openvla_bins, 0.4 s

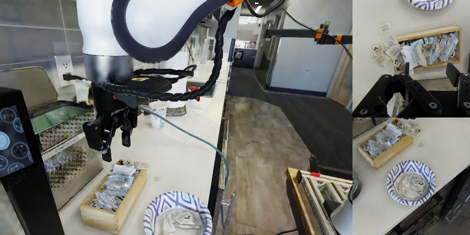R -139 78 431, -6 91 41, -40 35 -84, 63. Camera 404, 6 -91 -40

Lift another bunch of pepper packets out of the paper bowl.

done
